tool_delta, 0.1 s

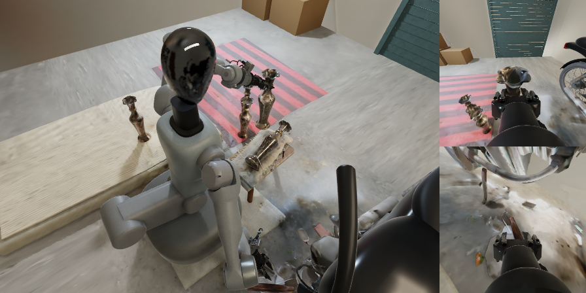R 272 1377 240, 59 67 -46, -32 -33 -89, 57. L 274 761 1044, 74 51 43, 51 -1 -86, 50. Camera 1479, 0 78 63, 100 0 0

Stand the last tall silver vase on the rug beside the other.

R500500500500500500501 L479467503503499501458
